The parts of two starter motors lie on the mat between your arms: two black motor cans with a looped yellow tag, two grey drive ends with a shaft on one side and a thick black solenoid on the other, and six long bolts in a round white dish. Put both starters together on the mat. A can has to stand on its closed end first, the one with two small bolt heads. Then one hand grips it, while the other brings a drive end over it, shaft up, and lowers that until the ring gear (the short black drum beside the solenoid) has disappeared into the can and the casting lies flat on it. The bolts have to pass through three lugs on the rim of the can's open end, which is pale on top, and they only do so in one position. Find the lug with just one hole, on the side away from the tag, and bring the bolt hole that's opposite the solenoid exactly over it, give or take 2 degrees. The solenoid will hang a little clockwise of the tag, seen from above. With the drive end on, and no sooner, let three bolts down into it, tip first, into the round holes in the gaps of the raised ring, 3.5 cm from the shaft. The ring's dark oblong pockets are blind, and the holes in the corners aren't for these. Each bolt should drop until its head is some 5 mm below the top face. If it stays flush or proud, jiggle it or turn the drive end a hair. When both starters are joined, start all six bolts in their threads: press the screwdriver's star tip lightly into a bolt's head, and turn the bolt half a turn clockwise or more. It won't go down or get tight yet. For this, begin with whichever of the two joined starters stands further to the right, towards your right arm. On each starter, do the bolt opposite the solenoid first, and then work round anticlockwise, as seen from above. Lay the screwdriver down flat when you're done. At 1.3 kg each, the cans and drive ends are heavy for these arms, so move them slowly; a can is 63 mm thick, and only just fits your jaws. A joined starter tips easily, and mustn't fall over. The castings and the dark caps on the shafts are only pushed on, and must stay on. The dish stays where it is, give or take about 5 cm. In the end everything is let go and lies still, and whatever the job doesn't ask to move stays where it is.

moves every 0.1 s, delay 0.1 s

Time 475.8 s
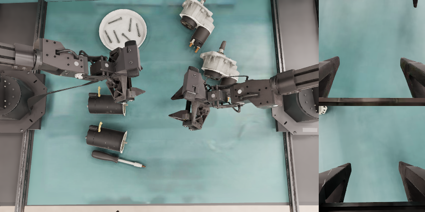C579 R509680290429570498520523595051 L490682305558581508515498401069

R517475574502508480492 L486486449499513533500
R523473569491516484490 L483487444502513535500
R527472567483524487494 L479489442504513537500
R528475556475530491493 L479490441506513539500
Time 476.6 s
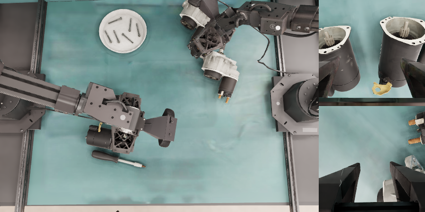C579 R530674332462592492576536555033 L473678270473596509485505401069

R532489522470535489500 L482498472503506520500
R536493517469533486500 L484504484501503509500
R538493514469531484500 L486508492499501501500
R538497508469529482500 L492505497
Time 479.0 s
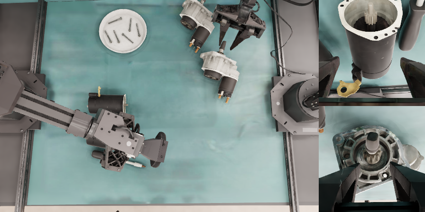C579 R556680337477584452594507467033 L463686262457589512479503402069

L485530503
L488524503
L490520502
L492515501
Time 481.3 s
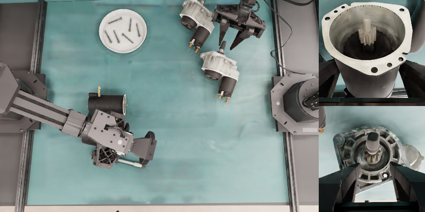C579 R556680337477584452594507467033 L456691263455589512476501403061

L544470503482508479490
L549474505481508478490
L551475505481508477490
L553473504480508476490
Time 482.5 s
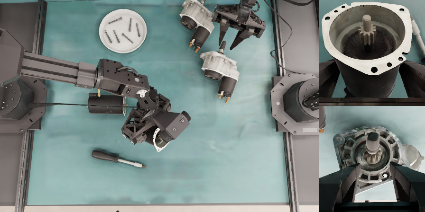C579 R556680337477584452594507467033 L497685264509591458435474429061

L559469505487501470490
L558468505487501471490
L555466504486502473490
L553464505485502473490
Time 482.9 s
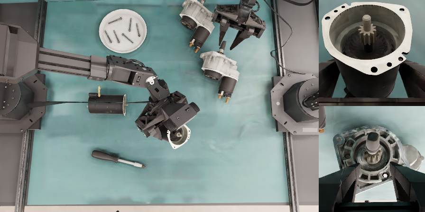C579 R556680337477584452594507467033 L513684264529579446424484437061

L552462505484502473490
L549462507484501474490
L546463507484501474490
L534473508486499480490
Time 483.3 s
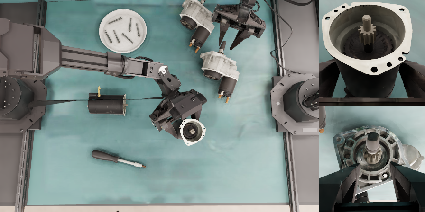C579 R556680337477584452594507467033 L526683264541562433418494444061

L524481507489498485490
L516486505493498491490
L511487503495498494490
L510479502495498494490
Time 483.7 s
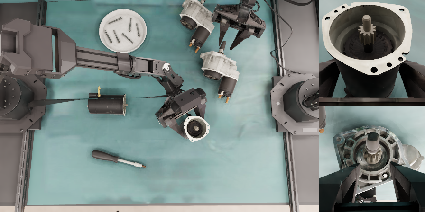C579 R556680337477584452594507467033 L530687265546553428417497444061

L510478502497498494490
L509478502497498494490
L508479502498499495490
L508478502498499495490
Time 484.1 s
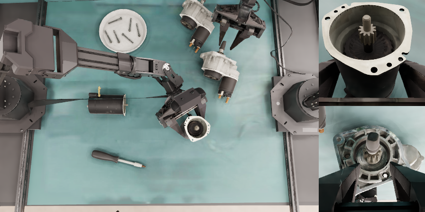C579 R556680337477584452594507467033 L530687265547551428417497444061

L508479502498499495490
L508479502498499495490
L508479502498499496490
L507482503498499496490
L505484502499499497490
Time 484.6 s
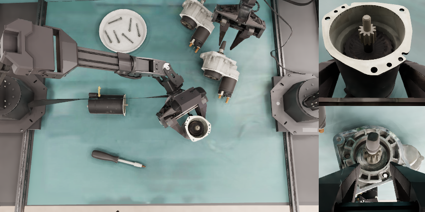C579 R556680337477584452594507467033 L531686265548549427417497444061

L504487502
L503489501
L502490500
L501491500
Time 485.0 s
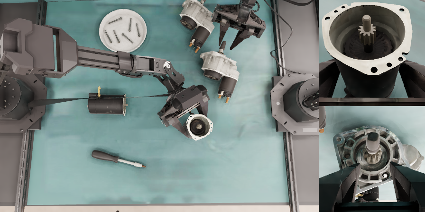C579 R556680337477584452594507467033 L532684266549548427418498443061

L500492500
L500492500
L500492500
L500492500
L500492500
L500492500
L500492500
L501492501
L500492500
L500497500500500496490
L500503501499500495490
L499507501498500496490
L498512502
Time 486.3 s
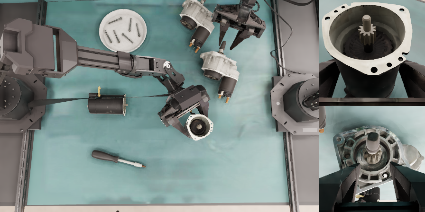C579 R556680337477584452594507467033 L533683265551546427417502444061

R496508495 L497517502
R493516490 L497521500
R493520487 L496525500499500503490
R495521486 L496528500499500503490
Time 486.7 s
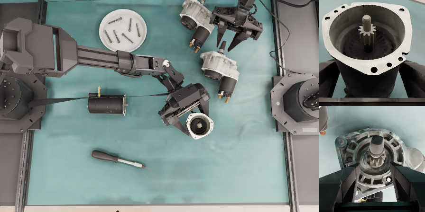C579 R554683336476585452594507467033 L533682266552544427418504443061

R497518488 L495529499498500504490
R498515491 L495530500498499506490
R500510493 L494530500498499506514
R501506495 L494531499499500506510
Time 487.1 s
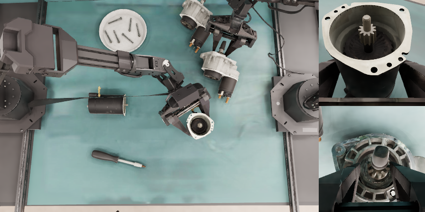C579 R552688333476585452594508467033 L534682266553542427418506444061

R502503497 L494532499499500506509
R502502497 L491555499500501511500
R502502497 L490558498500501512500
R502502497 L491556497500501511500
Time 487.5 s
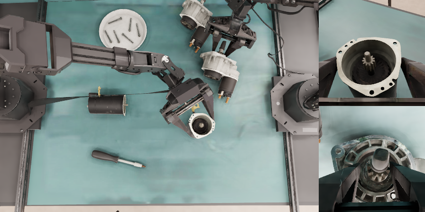C579 R552689333476585452594508467033 L535676267556539427419509443069

R502501497 L492546498500500509500
R501501498 L493535498500500507500
L495523498500500505500
L489510507500501503500
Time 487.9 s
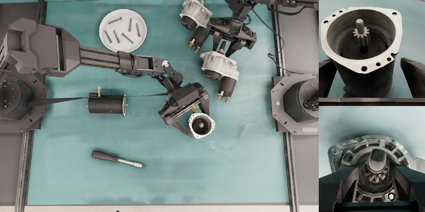C579 R552689332477584452594507467033 L534685267553543427418504442070

L484499517
R500500500500500500468 L480490525
R500500499500500500468 L480482529
R500500500500500500477 L484474536503494503500
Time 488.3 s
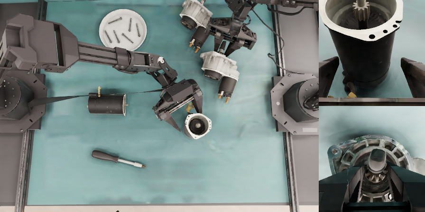C579 R552689332477584452594507467024 L528688271550545426417500444070

R500500500500500500477 L488470541506489506500
R499495498504500499477 L496468544509476510500
R499490496509500497490 L503465544512466513500
R497482493516500495490 L511462533507458510500
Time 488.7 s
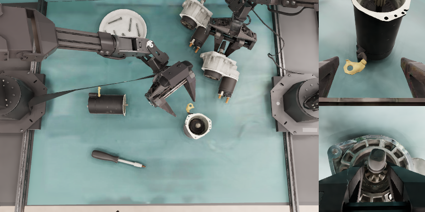C579 R553689332478586453594506466024 L524681285557556439429495429070

R495475491520498494490 L515462522503456505500
R494473488523497494490 L515465501496457501500
R493472487525498495490 L513468489492458498500
R493472487525499495490 L507473480487458495500
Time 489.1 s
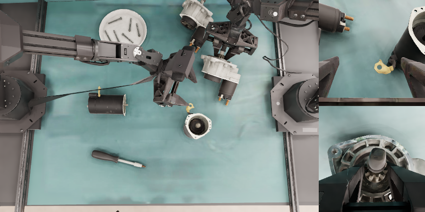C579 R552683328487596473595504468024 L528672293574563475477489403070

R492472487525499495490 L502476475485458493500
R491472485525498495490 L491484469484458493500
R490472485526497495490 L483488463485458493500
R488472483526497495490 L476491459494465491500
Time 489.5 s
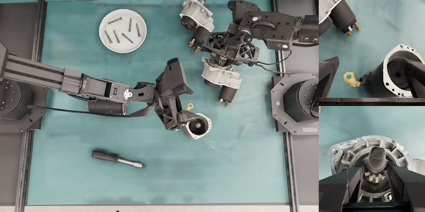C579 R551676322497600501595503469024 L528668284582557505527470408070

R486472483526497495490 L471494456502470492500
R484472482526497495490 L475506461516478492500
R484474482526498495490 L481518467527483493500
R484478481525495496490 L492524477536488490500
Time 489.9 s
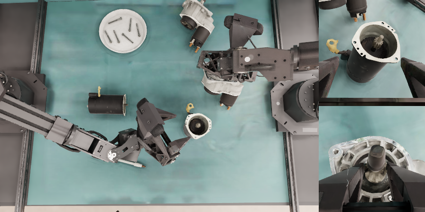C579 R548669313507595529596501472024 L519669269580549536553472420070

R485480482524492496490 L498527483539491488500
R486480482523488497490 L509522492529496490500
R488479483522486498490 L517517500518498493500
R490474483521484499490 L516506503508500495500
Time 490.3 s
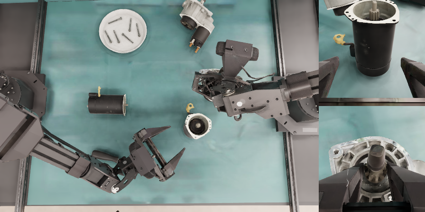C579 R545664305509584553599500483024 L518679264579524556558499419070

R491469484520483501490 L511498504504499496500
R492469488517482502490 L506493504501499497500
R493470491514482504490 L505492503501499497500
R497475497509479504490 L504493502501500497500
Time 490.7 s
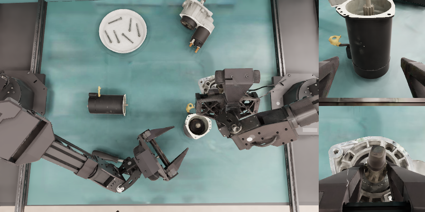C579 R544659297499573568600498504024 L520681265579521557558501419070

R501476501506477504490 L505493503501499497500
R501479502504475505490 L504494502
R501480501503475505490 L502496502
R500481500502474505490
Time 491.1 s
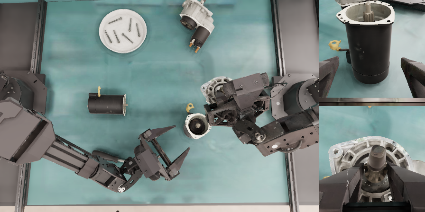C579 R545657295481571568595497530024 L521680265579519558559501419070

R500481500502474505490
R499481500502475506490
R499481499502475506490
R498483500502479506490
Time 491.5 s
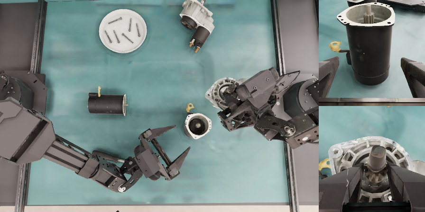C579 R548655294462572558582498557024 L521679265579518558559501419070

R497483500502482505490
R494484501503489505490
R493485502503494505490
R492486502503497505490
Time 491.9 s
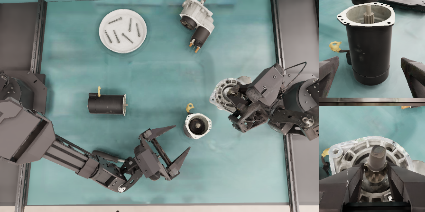C579 R549655293452573550572499570024 L521679265579518558559501419070

R492486502503498505490
R491485502503498505490
R491485502503498505490
R493488502502499504490
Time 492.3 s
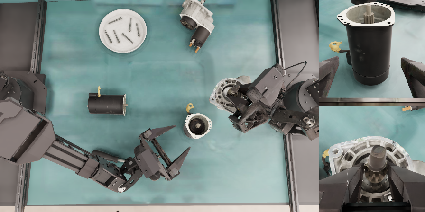C579 R548654293451571550571499571024 L521679265579518558559501419070

R495491501501500503490
R496493500
R497495499
R498497500
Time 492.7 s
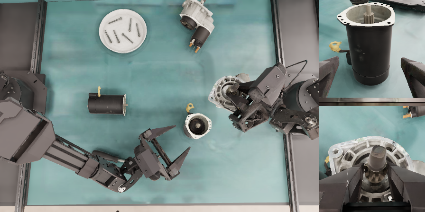C579 R547652293449569551570500571024 L521679265579518558559501419070

hold
hold
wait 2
R500492500 L506501504500497500500
R500483499500499500490 L513501508499493499500
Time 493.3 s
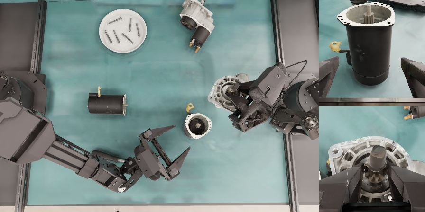C579 R547651293448569550570500571024 L521679265579518558559501419070

R499484498503494503490 L518502513499492499500
R498490496505489505490 L520501517499491499500
R498498492505482505490 L520502519499494500500
R501505491505477502490 L519502518499497500500
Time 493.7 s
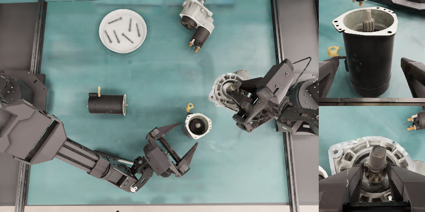C579 R546645292441565548564502577024 L527680269574518565566499425070

R503506492503475499490 L517502515
R504504494502475497490 L514501511
R504500495500480498490 L509499506
R504499495498484499490 L505499502
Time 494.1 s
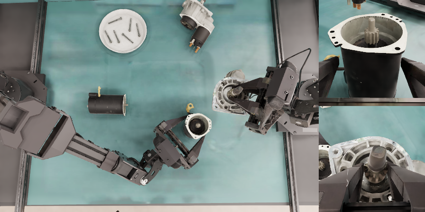C579 R546644289429563531539499592024 L531682275573518566567499426070

R505501488498491499490 L503498499
R505502482499496499490 L502498499
R505503479499493498490 L501498499501500500460
R503500478500488499490 L501498500501500500460
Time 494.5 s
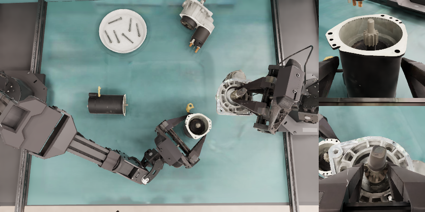C579 R547642286426563523529500596024 L532682275573518566567499426066

R501499486499491499490 L501498501500500500460
R500500492499496500490 L500499501500500500460
R500502494 L500499501500500500460
R499502494
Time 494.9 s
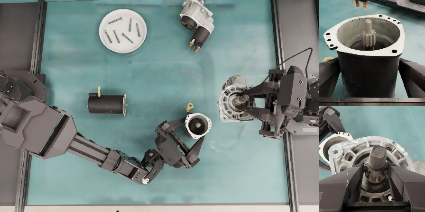C579 R548642283425563518522499597024 L532682275573518566567500426061

R499502495
R499502496
R499503496
R499502497
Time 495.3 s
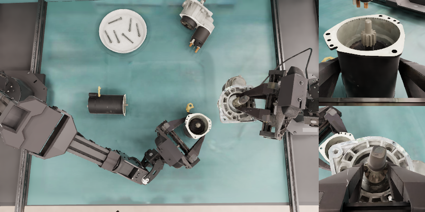C579 R548642282425563517522499598024 L532682275573518566567500426061

R500502498
hold
L501498501
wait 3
R494501497
R487500495
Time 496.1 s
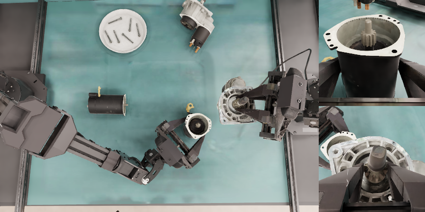C579 R547643281425564517521499598024 L532682275573518566567500426061

R480499493
R474495492
R472494493
R472494492
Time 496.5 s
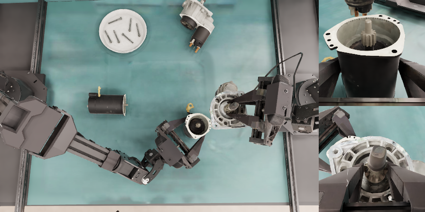C579 R541644278426565516520499598024 L532682275573518566567500426061

R473495492499501501490
R473495492
R477495492
R481495493
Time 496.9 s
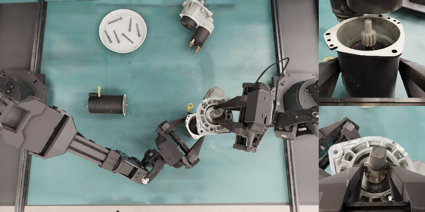C579 R533644274426565516520499598024 L532682275573518566567500426061

R484495493
R486496493
R491495496
R495494498
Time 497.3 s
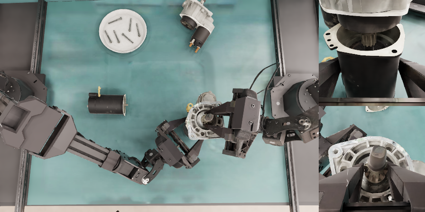C579 R528646272426566517521499598024 L532682275573518566567500426061

R498493500
R499492500
R499492500
R499492500
R499493500
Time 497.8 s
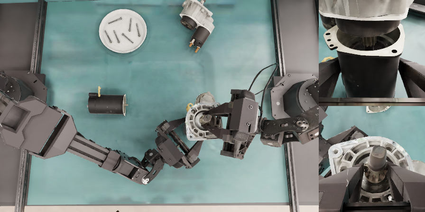C579 R527645271426565517521499598024 L532682275573518566567500426061

R500495500
R500496500
R500496500
R500496500
R501497500
R501498500
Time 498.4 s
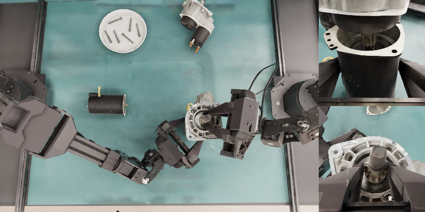C579 R527644271426565517521499598024 L532682275573518566567500426061

hold
hold
hold
hold
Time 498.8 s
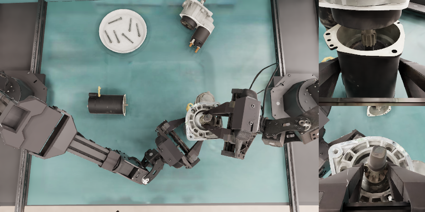C579 R527644271425564516521500598024 L532682275573518566567500426061

R500504499
R499507499501501500490
R499510499
R500514500
R501516501502500497490
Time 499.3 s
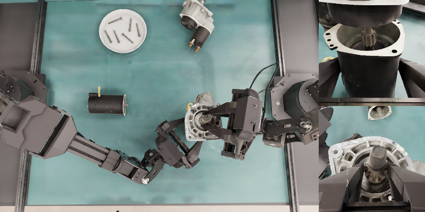C579 R526643271423562516522502597024 L532682275573518566567500426061

R502516501503500496490
R502516501503500496490
R502515502502500496490
R502514501502500496490
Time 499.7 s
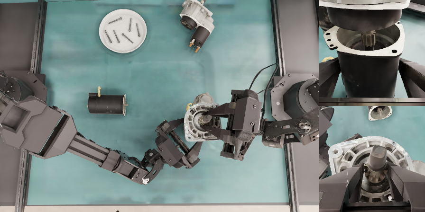C579 R526643271423562516522502597024 L532682275573518566567500426061

R502514502502500496490
R502512502502500497490
R502508502
R501503501
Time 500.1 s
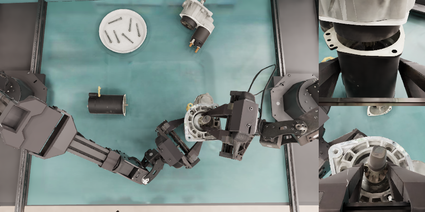C579 R526646271425564517522500598024 L532682275573518566567500426061

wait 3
R500501500
R500503500
R500504500
R500505500
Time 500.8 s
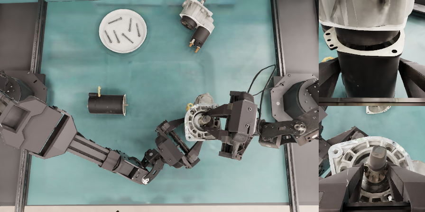C579 R527647271426564518522499597024 L532682275573518566567500426061

R500505500
R500506500
R499506500
R500507500
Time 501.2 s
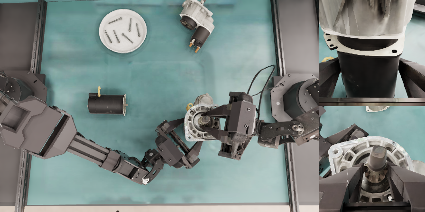C579 R527649271425564518522499598024 L532682275573518566567500426061

R500508501
R500508501
R500508500
R500508501
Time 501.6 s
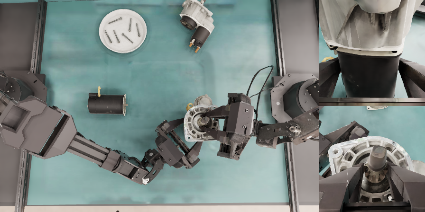C579 R527651271425564517522499598024 L532682275573518566567500426061

R500506501
R500503501
R501503501
R501503501
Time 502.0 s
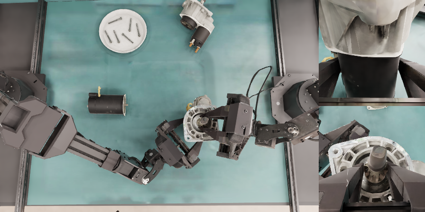C579 R526652271425564517522499598024 L532682275573518566567500426061

R501503501
R501503501
R501503501
R501503501
R500502500
R501503500
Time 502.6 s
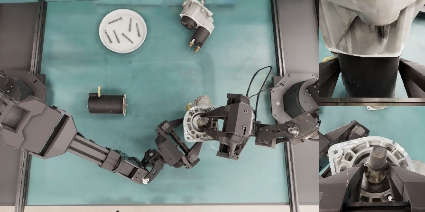C579 R526652271425564517522499598024 L532682275573518566567500426061

R501502501
R501502500
R500502500
R501502500
R501502500
R501502500
hold
R501502500500501500517
R500501500500501500517
R500501500500500500514
R501502499
R501503498
